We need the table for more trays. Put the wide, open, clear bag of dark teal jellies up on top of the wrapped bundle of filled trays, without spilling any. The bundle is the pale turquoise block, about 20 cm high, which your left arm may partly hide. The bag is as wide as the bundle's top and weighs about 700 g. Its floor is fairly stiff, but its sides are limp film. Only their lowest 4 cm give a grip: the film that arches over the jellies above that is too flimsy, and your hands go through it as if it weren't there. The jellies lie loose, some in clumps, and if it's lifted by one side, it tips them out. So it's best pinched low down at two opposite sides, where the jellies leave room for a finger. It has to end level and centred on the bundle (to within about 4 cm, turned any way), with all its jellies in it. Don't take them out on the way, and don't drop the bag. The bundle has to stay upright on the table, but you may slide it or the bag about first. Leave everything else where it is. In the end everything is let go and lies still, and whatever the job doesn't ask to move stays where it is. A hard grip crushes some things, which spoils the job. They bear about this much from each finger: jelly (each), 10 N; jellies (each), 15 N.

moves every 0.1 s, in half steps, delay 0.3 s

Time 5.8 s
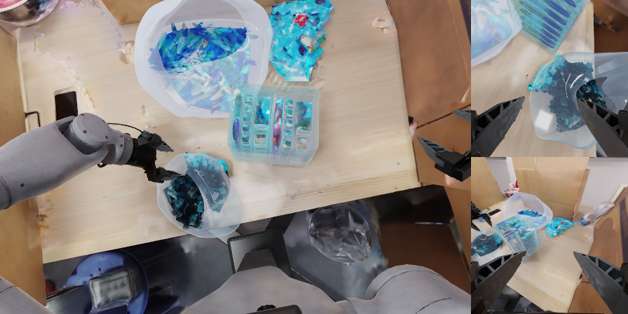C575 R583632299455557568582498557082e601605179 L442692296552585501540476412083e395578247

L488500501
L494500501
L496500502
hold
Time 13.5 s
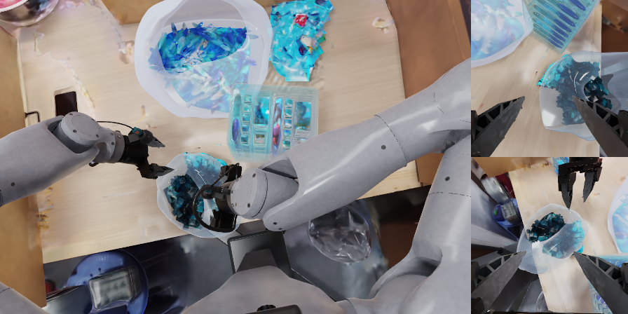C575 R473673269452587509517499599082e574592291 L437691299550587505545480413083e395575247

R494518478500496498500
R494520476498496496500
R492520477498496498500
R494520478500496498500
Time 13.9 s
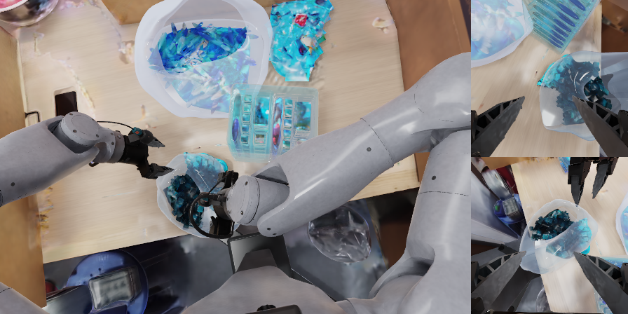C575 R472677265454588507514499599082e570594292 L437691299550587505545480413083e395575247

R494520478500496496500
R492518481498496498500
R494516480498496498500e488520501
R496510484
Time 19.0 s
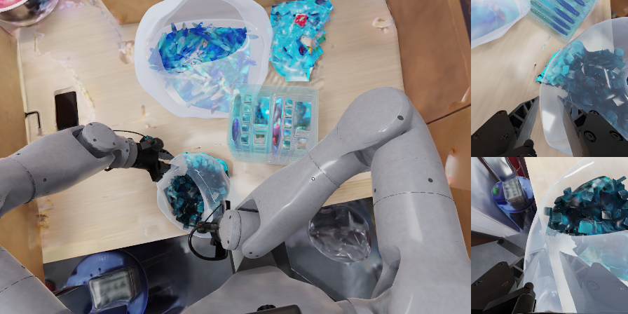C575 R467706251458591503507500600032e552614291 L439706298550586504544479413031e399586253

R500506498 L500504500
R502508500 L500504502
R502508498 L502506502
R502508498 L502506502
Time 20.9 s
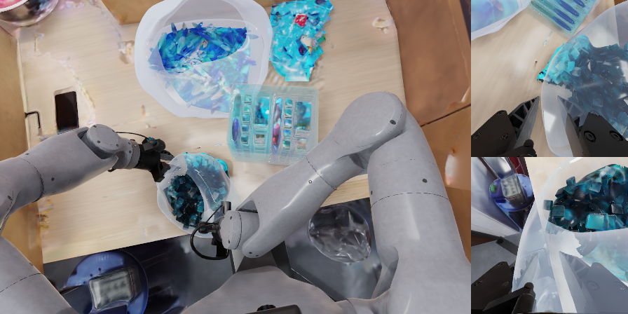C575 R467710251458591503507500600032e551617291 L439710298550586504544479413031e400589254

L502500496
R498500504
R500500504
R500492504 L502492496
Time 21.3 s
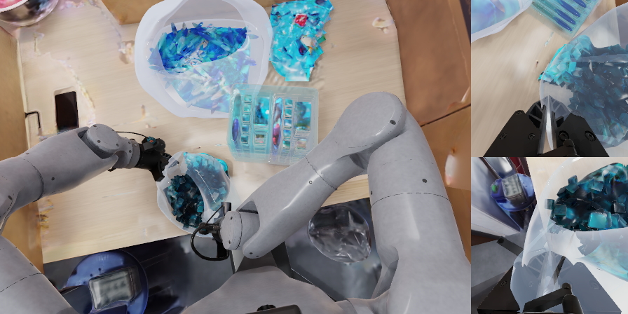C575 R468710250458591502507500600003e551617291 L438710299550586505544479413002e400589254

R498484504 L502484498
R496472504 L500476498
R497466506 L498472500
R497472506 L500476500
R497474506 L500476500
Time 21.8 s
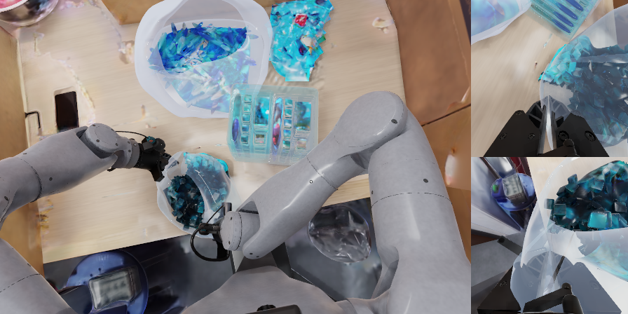C575 R468709250459591502507501600003e552616291 L439708299550586505544479413002e399587254

R496470504 L500472500
R495466507 L498470500
R495476507 L498480500
R497488506 L500492500
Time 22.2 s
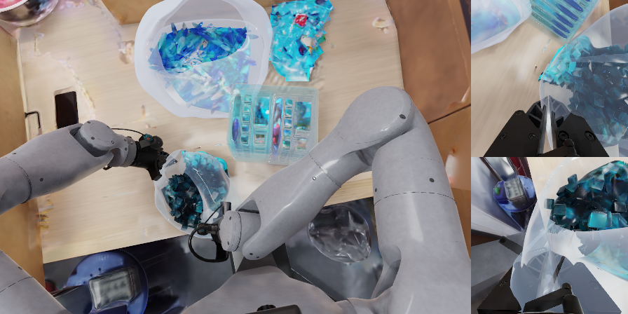C575 R468704250459591502507501600003e553614292 L439703299550586505544479413002e398584252

R496494504
R496496504
R496496504
R496496504
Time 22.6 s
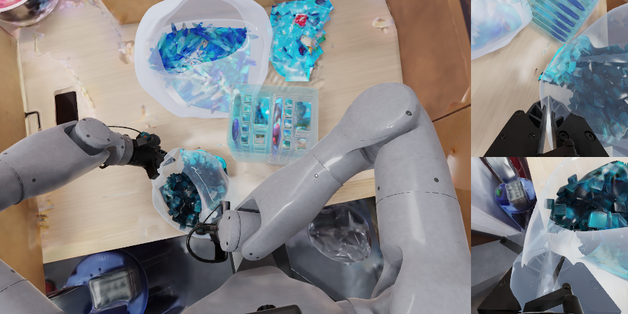C575 R468701250459591502507500600003e553612292 L438700299550586505544479413002e397581251

R496496504
R496496504
R498498502
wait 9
R496488504 L498490498
R495476507 L496478500
R493470507 L494470503
R493470507 L494470501
R493472507 L494474501
R495472509502498500498 L492474501500498500499
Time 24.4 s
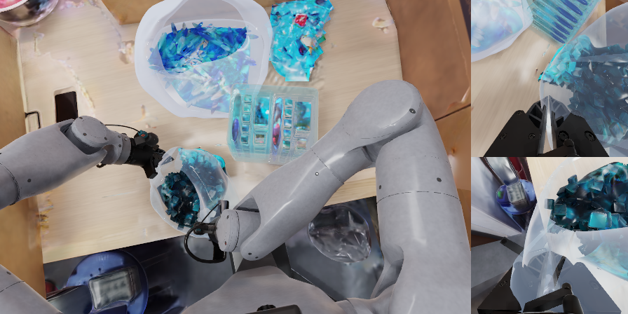C575 R467698251458591502507501600003e553611293 L438697299550586505544479413002e397580250

R497472508502496500498 L492472499500496500499
R497472508 L492470499
R495472509500496500498 L492470499500496498499
R495472509 L492472501
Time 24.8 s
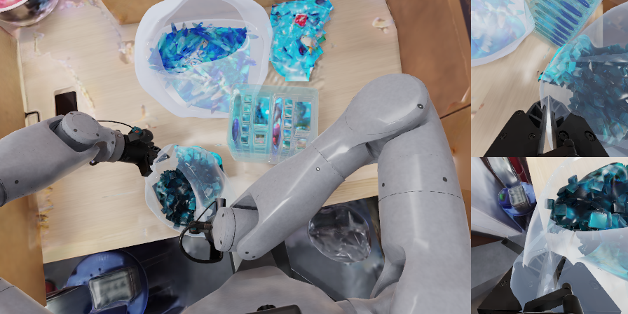C575 R466692251459591502506500600003e553607294 L436692300550586506545480413002e396576247

R495470509 L492472501500496500499
R497476506500498502498 L496474500
R497476508502496502498 L494474501500496498499
R497474508500496500498 L494472499
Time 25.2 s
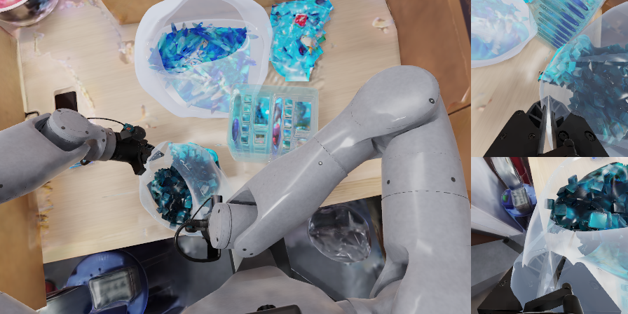C575 R465686252459591501503501600003e554604294 L434686300550586507547479414002e394573244

R497472508500496500498 L492472499500496500499
R497472508502496500498 L492470499500494500499
R497472508500496500498 L492470499
R497472508500496502498 L492472499500496498499
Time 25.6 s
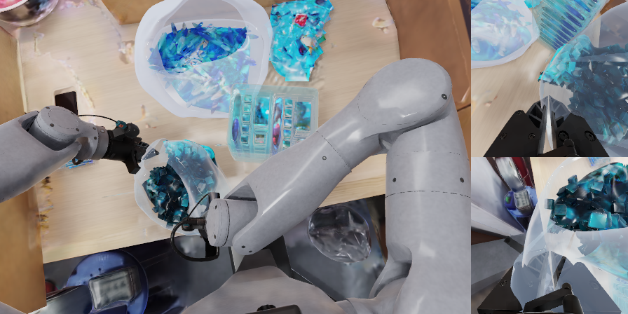C575 R465681253458591500500501600003e555600295 L433681300550586508549479415002e393570241

R497472510500496502498 L492470499500494498499
R499478508 L494476499
R497478508502496500498 L494476501500496500499
R499476508500494500498e498462502 L494474499500494500499
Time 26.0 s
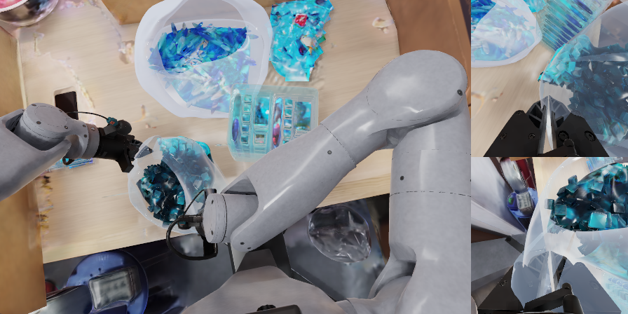C575 R464676254458591498497501600003e556596295 L430676299549586510552479417002e392567237

R499472510500494500498e500454500 L494470499500494498499
R499472512502496500498 L494468501500494498499
R499472510502494500498 L492470499500494498499
R499472510 L492470499500494498499
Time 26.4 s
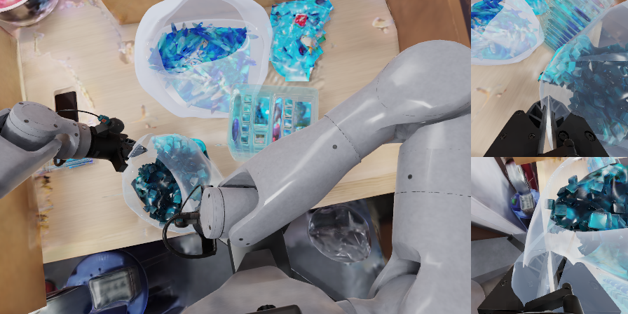C575 R464671255458591496493501600003e556591296 L429671299549587511555479419002e391565233

R497472512500496500498e502456496 L492470499500494500499
R499480510e500454496 L496476500
R504482516502496500498 L500476504502494498499
R510480517502494500498 L502476504500492498499
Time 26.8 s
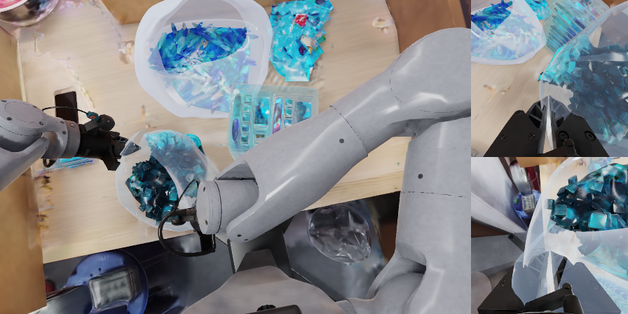C575 R464665256459591495489501599003e557585295 L427665299548587513558479422002e390563229

R510476519502496502498 L503474508502492498499
R508476519500496502498e517456488 L505474508502494500499
R510476519500494500498e515450487 L505472506500494500499
R510476525 L503470510502494500499
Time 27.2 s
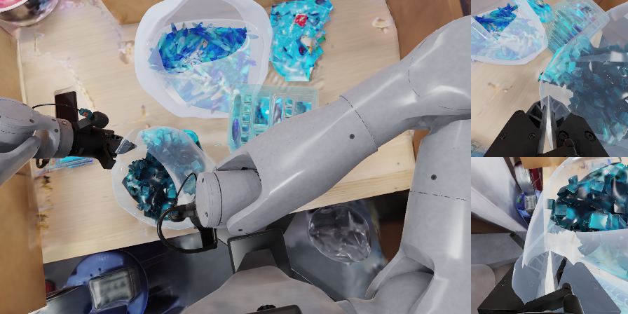C575 R465661258459591493485500599003e559578294 L426661299548586515562479424002e389561226

R506484520502498500498 L501480508
R512490519 L507488507500494498499
R518492522500496500498e521468484 L513490509500494498499
R522492524e522460482 L519488512502494500499
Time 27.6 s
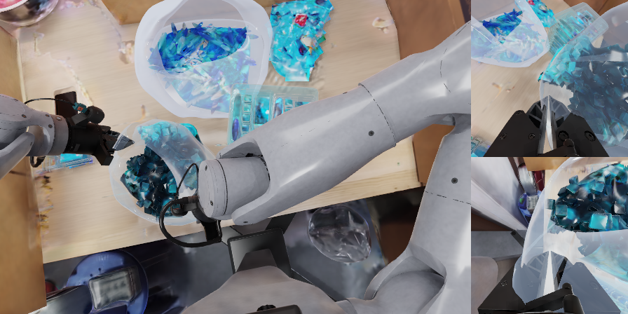C575 R467656260459591491481500598003e563571292 L427656300547587517564479426002e389560224

R523492528502496500498 L519486514502494500499
R524494524 L519486512502496500499
R520494520500498500498 L517488510502496500499
R520498520e519478484 L519490508
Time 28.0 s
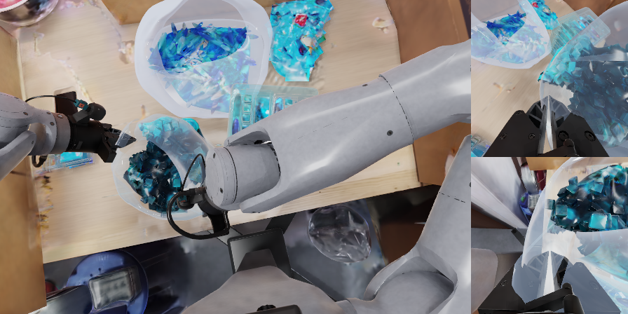C575 R471654263459591490477500597003e567566289 L429655301546587519568479430002e389559223

R522500522500498500498e519476484 L519494510500496498499
R526500524502496500498 L521496512500494498499
R524500522500496500498 L521498510
R524500522 L523496510500496500499
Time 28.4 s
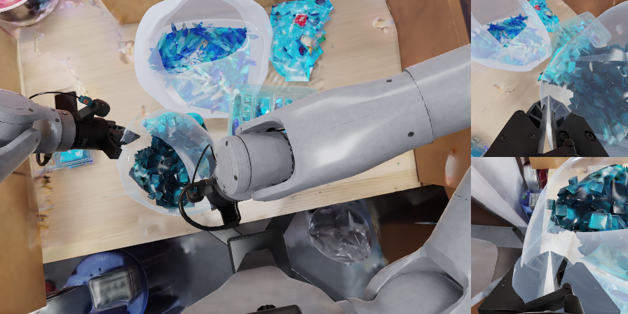C575 R475653266459591489474500596003e572564287 L432654303546587520570479432002e390559224

R524500522498498500498 L521496510502494500499
R524500522498498500498 L521498510
R524502522500498500498 L523498512500496498499
R524502522500498500498 L523498512500494500499
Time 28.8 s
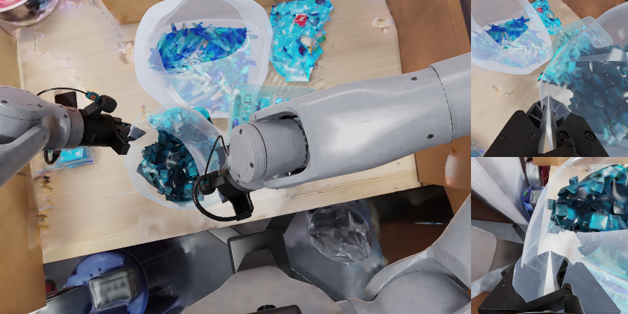C575 R480653270460591487470500595003e577562284 L435653305545587522573479434002e391558226

R524500520498498500498 L523498510
R526500520498498500498 L523496510500496500499
R526500522500498500498 L523496512
R524502520500498500499 L523496512502496498499
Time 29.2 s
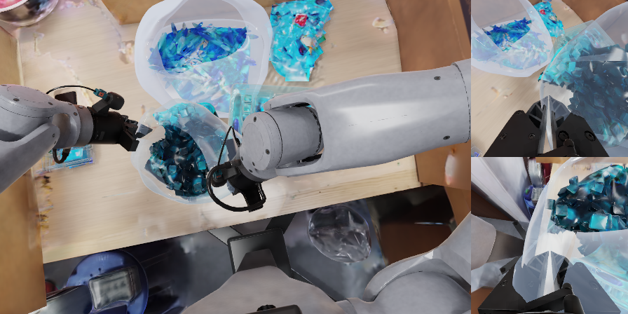C575 R485653273460591486466500594003e581562281 L439654306544587524575479437002e391558227

R524502520 L523498512
R524500520498498500498 L525498512500496498499
R526500520 L525496514
R524500520498500500499 L525496514502498500499
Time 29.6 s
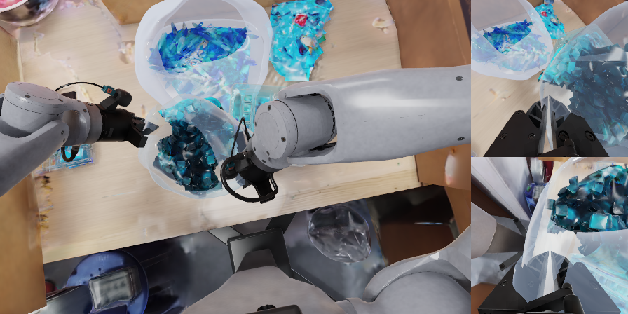C575 R490653277461591485463499593003e585562279 L443654308543587525577479440002e392558229

R524500520498498500499 L525496514
R526502520 L527496513500496500499
R526502520500500498498 L527496513
R519500514 L521496510
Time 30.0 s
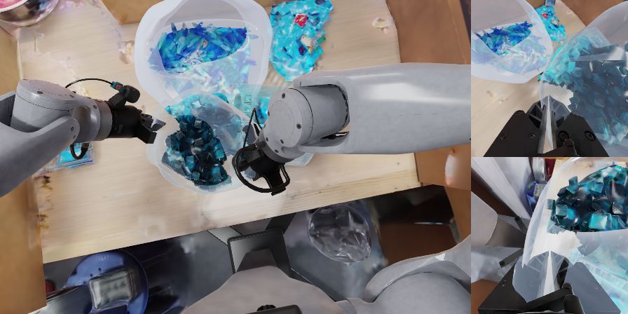C575 R494653280461591484461500592003e589563276 L447654310543587526578479441002e394557232

R519500514500500500498 L521498512502498498499
R524500518 L526496516
R526500518498500500498 L528496515
R526500518 L528496517
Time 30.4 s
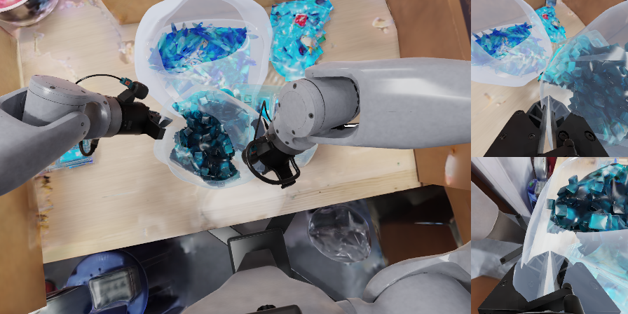C575 R499653283462591483459500591003e591563274 L451654312542587527580479443002e396557235

R526502520 L528494519500498500499
R526502518 L528494519
R526500518498500500499 L528496517
R519500514 L521496514
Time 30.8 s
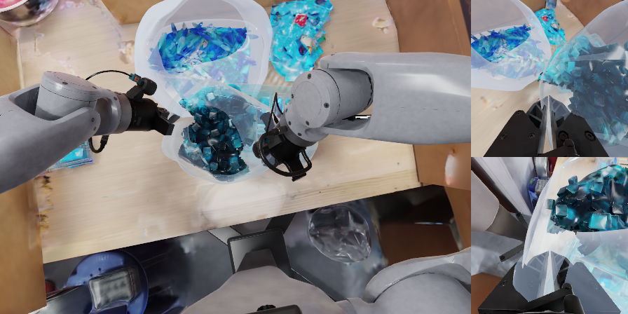C575 R504653286462591483458500591003e594563272 L455654314542587527580479444002e398556238

R519502514 L524494516
R524502516 L528494519
R526500516 L532496521
R526500516 L532496521
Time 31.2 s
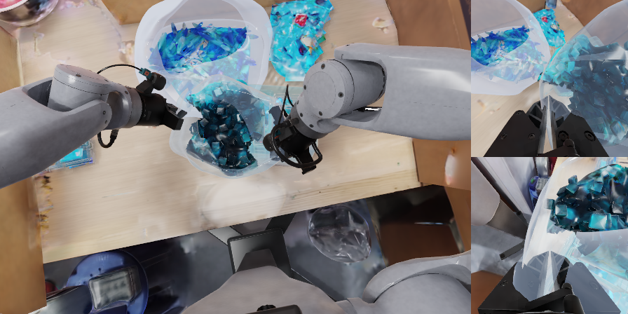C575 R508653289462591482457500590003e597564270 L459654317541587527581479445002e400556242

R526500516 L530496521
R526500518 L532494521
R526500516 L532494521
R519502512 L526494518
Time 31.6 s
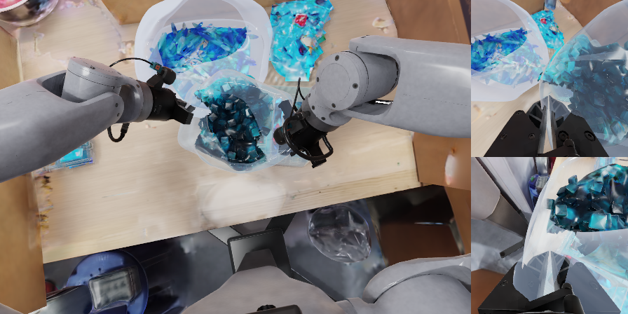C575 R513654292462591482457500590003e599565268 L464654320541587527581479445002e404556246

R519502512 L526494518
R523502514 L530494519
R526500516 L532494521
R525500514 L532496521
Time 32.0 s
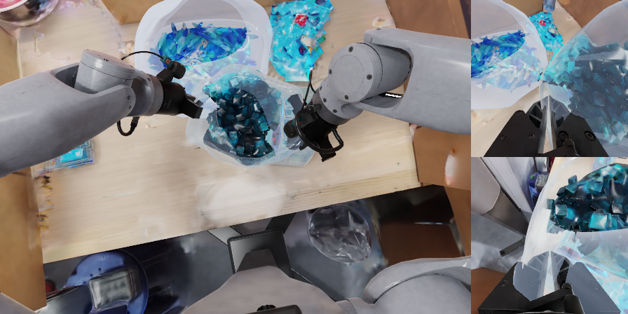C575 R518654295462591482457500590003e601566266 L468654323541587527581479445002e407556250

R525500514 L532494521
R525502514 L530494519
R519502510 L526494518
R517506508 L523500514
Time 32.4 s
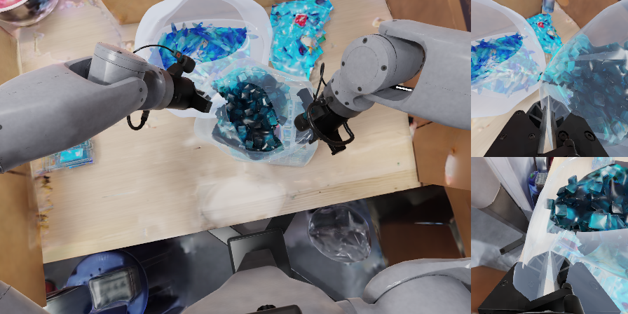C575 R523654298462591482457500590003e603567264 L473655326541587527581479445002e410557253

R515510507 L521502514
R515512507 L521504514
R515512505e506514497 L521502512
R512510503e506514497 L519502510
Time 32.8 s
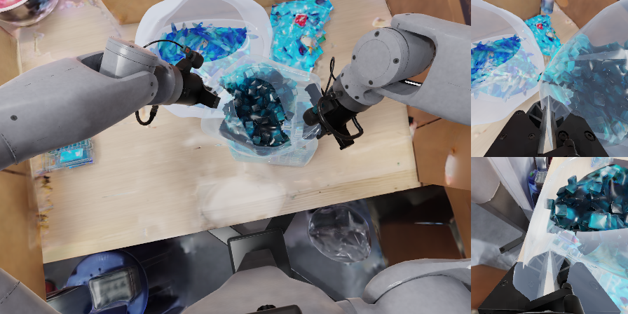C575 R526654301462591483457499590003e604568263 L477655328541587527581479445002e413557256

R510510501 L517500510
R510510501 L517500510
R510508501 L517498510
R508508501 L517498510
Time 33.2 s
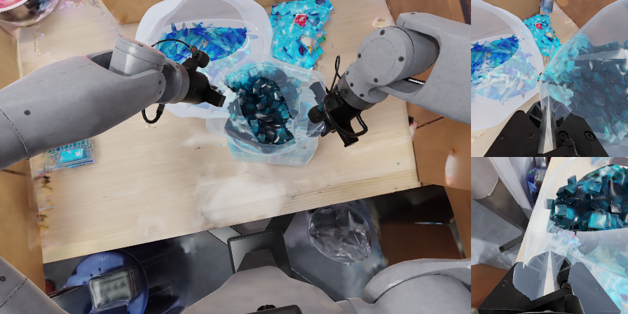C575 R529656302462591483457499590003e605570263 L479657329541587527581479445002e415558258

R506510499 L513500509
R504512496 L511500507
R502512496 L511500507
R502510498 L509500507
